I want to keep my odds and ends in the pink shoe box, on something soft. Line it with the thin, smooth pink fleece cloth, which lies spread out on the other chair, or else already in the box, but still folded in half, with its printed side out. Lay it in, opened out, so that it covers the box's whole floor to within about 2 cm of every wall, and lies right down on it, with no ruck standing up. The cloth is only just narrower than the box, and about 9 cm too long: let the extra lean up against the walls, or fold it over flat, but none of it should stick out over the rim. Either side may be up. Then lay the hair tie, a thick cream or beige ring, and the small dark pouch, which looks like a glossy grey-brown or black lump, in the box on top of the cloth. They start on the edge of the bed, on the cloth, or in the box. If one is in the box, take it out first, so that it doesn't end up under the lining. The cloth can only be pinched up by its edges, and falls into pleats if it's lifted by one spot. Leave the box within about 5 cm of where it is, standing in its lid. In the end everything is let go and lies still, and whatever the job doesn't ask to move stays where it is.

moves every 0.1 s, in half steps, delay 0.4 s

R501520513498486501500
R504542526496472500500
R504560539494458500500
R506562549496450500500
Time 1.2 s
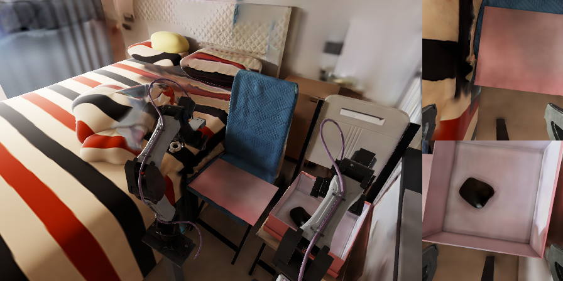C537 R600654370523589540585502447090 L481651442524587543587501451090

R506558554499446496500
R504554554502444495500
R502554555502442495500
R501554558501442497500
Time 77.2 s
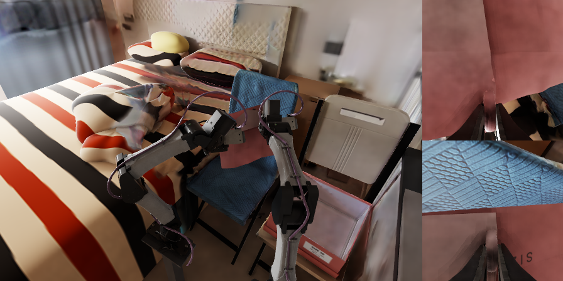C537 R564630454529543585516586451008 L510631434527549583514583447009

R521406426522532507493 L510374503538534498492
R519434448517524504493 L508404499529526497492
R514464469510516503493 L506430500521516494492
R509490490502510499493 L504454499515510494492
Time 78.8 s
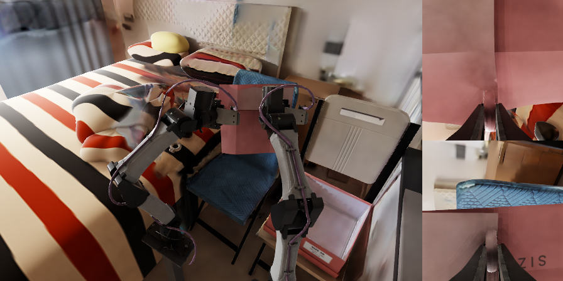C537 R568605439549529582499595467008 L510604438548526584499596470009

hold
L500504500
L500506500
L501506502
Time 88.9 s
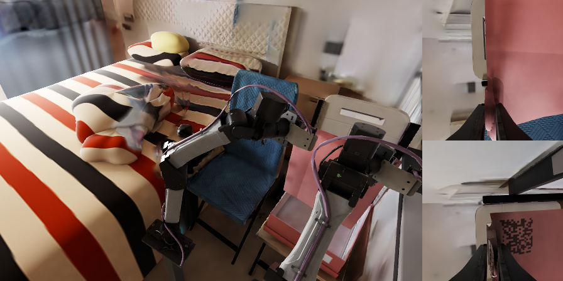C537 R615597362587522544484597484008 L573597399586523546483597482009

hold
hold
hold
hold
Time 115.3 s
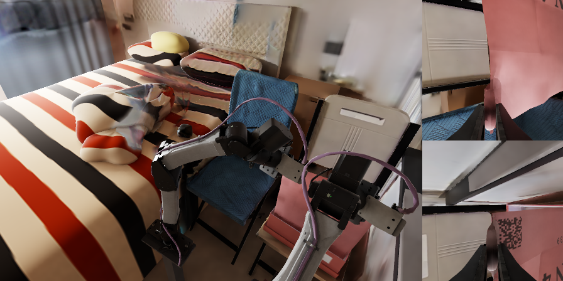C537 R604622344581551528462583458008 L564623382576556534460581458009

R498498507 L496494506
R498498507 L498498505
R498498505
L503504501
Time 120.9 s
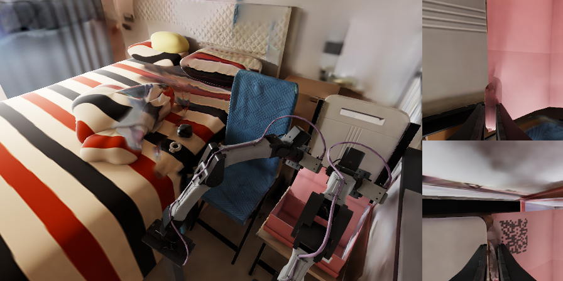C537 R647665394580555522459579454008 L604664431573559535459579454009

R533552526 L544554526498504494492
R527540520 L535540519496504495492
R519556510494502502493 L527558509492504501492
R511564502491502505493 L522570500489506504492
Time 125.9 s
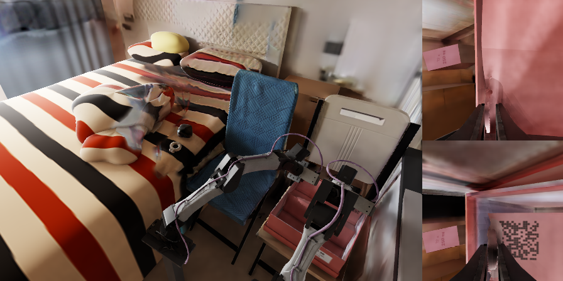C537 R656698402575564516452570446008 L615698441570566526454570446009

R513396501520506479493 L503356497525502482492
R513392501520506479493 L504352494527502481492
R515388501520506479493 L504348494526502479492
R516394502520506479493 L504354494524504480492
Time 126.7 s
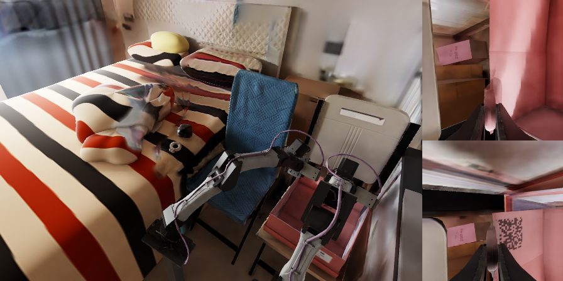C537 R655685403579558521458576451008 L614689443571562532457575450009

R511422496514506486493 L499386487518504485492
R512426498514506486493 L499394485517504487492
R514426497514506486493 L499394485517504487492
R514426497514506486493 L499394485517504487492
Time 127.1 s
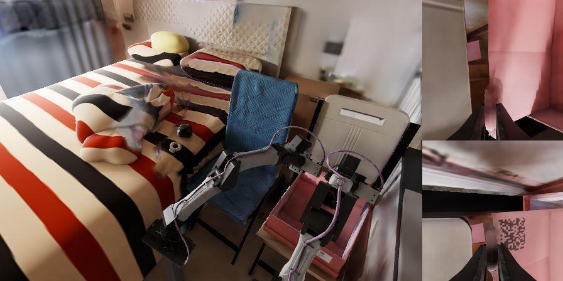C537 R655679404581554523460579454008 L615682444574558534460578453009

R511432496514506486493 L498400488516504485492
R509450496511506489493 L498422490513502489492
R507478497507504495493 L500458496506502493492
R507504497 L501496508
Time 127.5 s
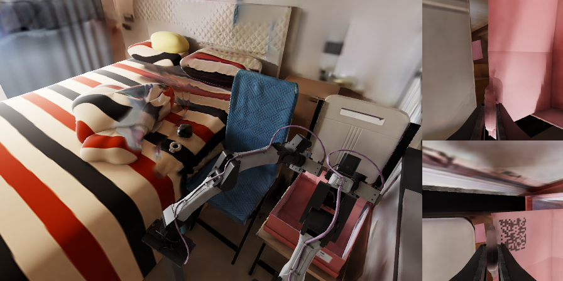C537 R656677404582553523461580455008 L615680443574557535460579454009

R503522497 L500514517
R503522497 L500518517
R503522497 L501518513
R503522497 L502518510
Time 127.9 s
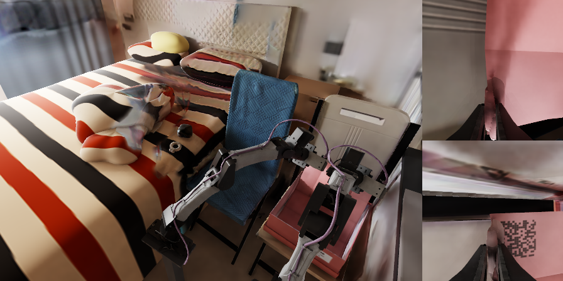C537 R657667404585546525466586461008 L615666440578551536464584461009

R503520497 L504516509
R501520497 L503516507
R499520498 L503516507
R499518498 L500512504
R499512498 L501508502
R499510498 L501504502
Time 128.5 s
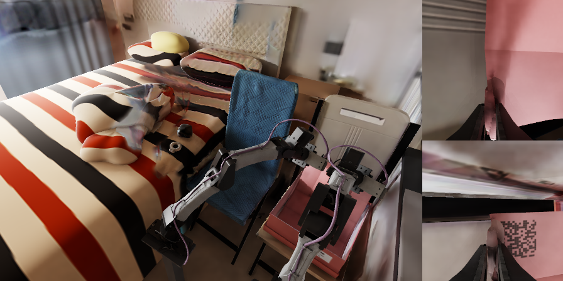C537 R657667404585546525465586462008 L615666440578551536464585461009

R497510499 L501504502
R497508499 L501504502
R497506499
hold
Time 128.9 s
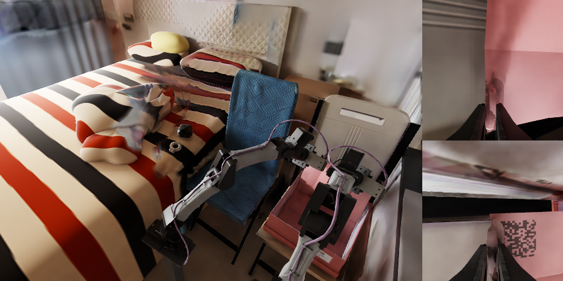C537 R657668404585546525465585461008 L615667440578551536464584460009

hold
hold
R500514500498500501493 L498512501
R502524499497498503493 L496526500499500503492
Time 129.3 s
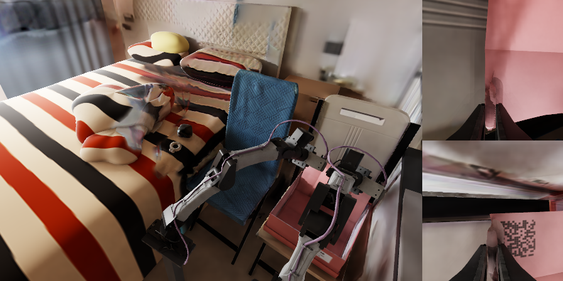C537 R657669404585547524465585461008 L615668441578551536463584460009

R502534499495498504493 L495534498497500503492
R503530501497498503493 L494518496497500503492
R503524503498498501493 L494514496497500503492
R503522503498498501493 L493514494497502503492
R504514505 L493512494
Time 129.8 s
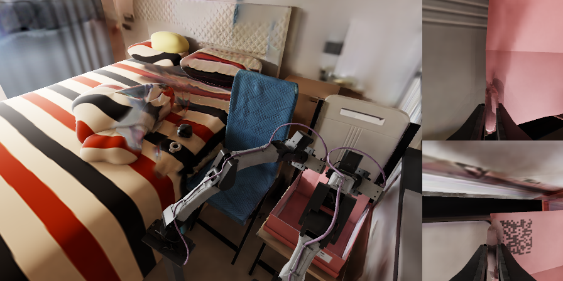C537 R656673404584549523463583459008 L616673441577553536463583458009

R503516503498498501493 L493514494495502504492
R503524501 L493518492494502507492
R500528500495498504493 L492524490492502507492
R500530500496498506493 L492524490493502509492
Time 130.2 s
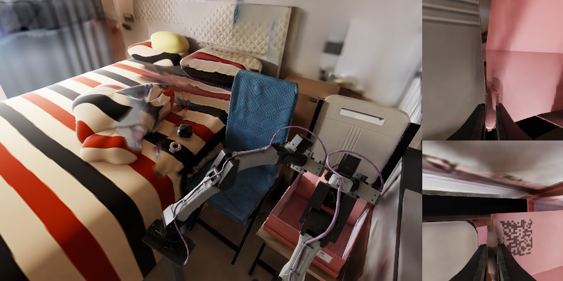C537 R656677404583552522461581457008 L615677441576554536462582457009

R497534499494496507493 L491530488493502509492
R497540497492496507493 L491536488491504510492
R496544495491496510493 L491542488492504512492
R494548496489496511493 L491546487492504512492
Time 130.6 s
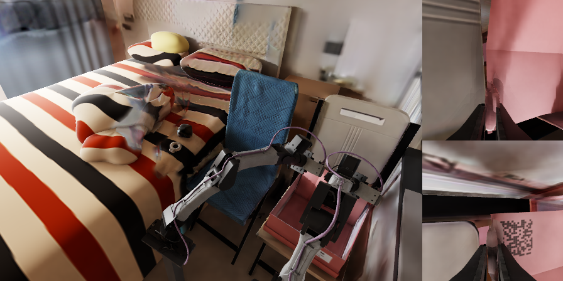C537 R657678404583550523462582458008 L616678442576554536463582457009

R493546494489496511493 L492544486492504512492
R490536497488496509493 L492540484492504512492
R490532497490496508493 L492538484492504512492
R490532497490496508493 L492538484492504512492
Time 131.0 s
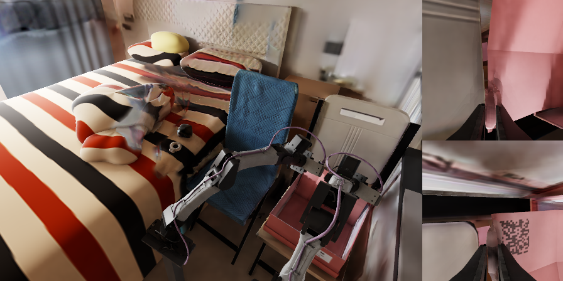C537 R657679404583550523462582458008 L615678442576554536463582456009

R492532497490496508493 L492538484492504512492
R492532497490496508493 L492538484492504512492
R492530497490496508493 L492538484492504512492
R492528497490496508493 L492536484492504512492
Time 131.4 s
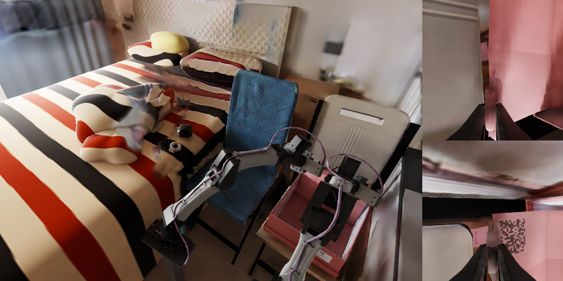C537 R657680404583551523461582458008 L615679442576554536463582456009

R492526497491496505493 L492536486492504512492
R497512497494498502493 L496522491496502506492
R504480505502500495493 L504490500
R512454510511502489493 L508464505507500491492
R513450512513502489493 L510456509508500488492
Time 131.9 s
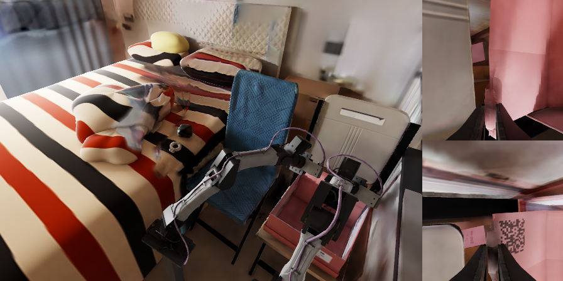C537 R656685403581555521458579455008 L614683441574558534459579454009

R514452509513502489493 L509456507508500488492
R512454510513502489493 L509458507509500490492
R509460507511502489493 L507462506507500491492
R504468505508502493493 L502466506506500493492
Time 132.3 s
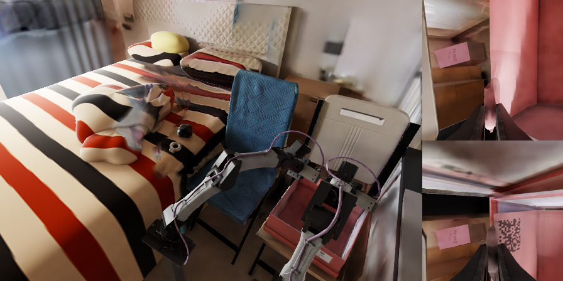C537 R655690402578560519455574449008 L613689440571564531454574451009

R503474503507502495493 L501470504505500496492
R501480502 L498474501
R501488502 L497478499
L496490500
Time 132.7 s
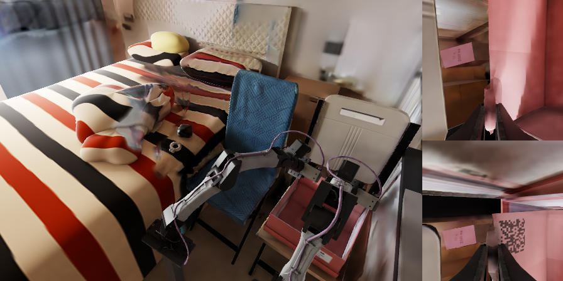C537 R656688402580557520457576452008 L614688440573561532457576452009

L496496500
R498506501 L496502500
R497506499 L497504499
R497506499 L497504499
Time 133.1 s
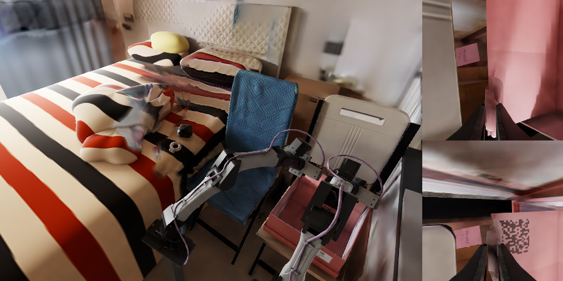C537 R657684403581555521459578454008 L615685441574559533458578454009

R500518500495498504493 L498514501497500503492
R502530499493498505493 L499528503494498507492
R502542499490498508493 L499540503493498509492
R504552500488498509493 L503554501492498512492
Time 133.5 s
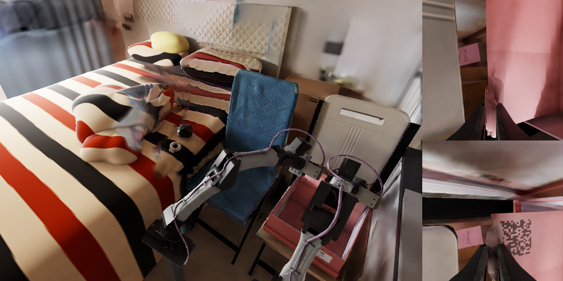C537 R657684403581555521459579455008 L614684441574559533459578454009

R504566499487498511493 L504574500490498512492
R501582497484498515493 L507592502488496513492
R500580494484498515493 L506594500490496512492
R500578494484498515493 L506590500490496512492
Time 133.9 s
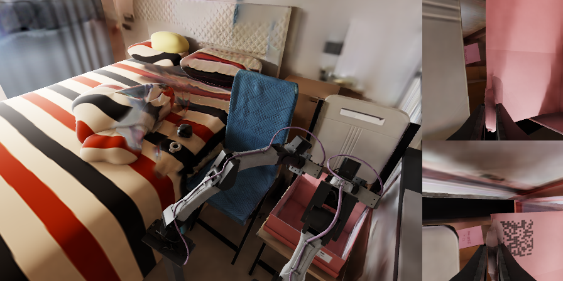C537 R657683403581554522459579455008 L614681441574559533458578454009

R499572492485498512493 L505584502489496511492
R497572493485498512493 L505584502489496511492
R497566493485498512493 L505582502491496510492
R497568493485498512493 L506580500491496510492
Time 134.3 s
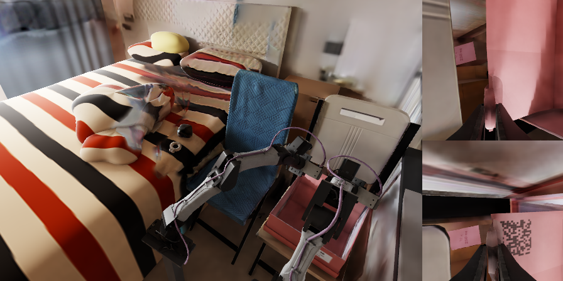C537 R658687404580556521458578454008 L614684441572562532456576452009

R498568490485498512493 L504580500491496510492
R498570490485496512493 L503584503491496510492
R496572491485496512493 L503586503491496510492
R496566491487496511493 L503580501491496510492
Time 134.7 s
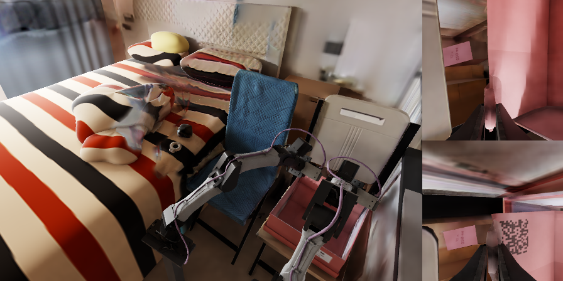C537 R658690404579557520457577453008 L614687441571563532455575451009

R495562493487496511493 L504576500491496510492
R495560491487496511493 L503572501492496507492
R495558493489496511493 L503570501492496507492
R495558491489496511493 L502572499492496507492
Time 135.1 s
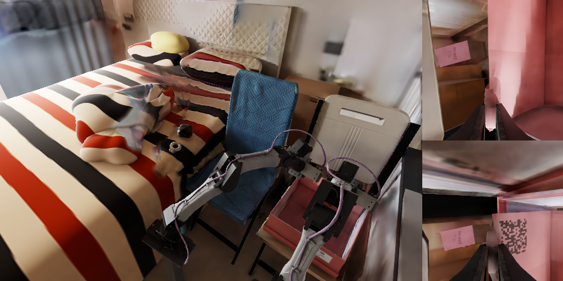C537 R658692404579558520456576452008 L614689441570564531454574451009

R495556491489496511493 L502570499492498507492
R495552491488496509493 L503566501492498507492
R495538491490498508493 L503552501496498506492
R496518495495498504493 L501526497
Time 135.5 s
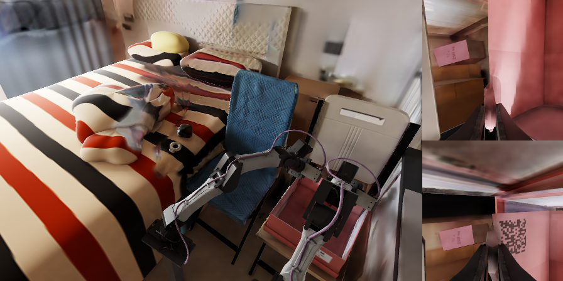C537 R658692404579559520456575451008 L614690441569565532454573450009

hold
R499496498
R497496499
R498496501 L496500500
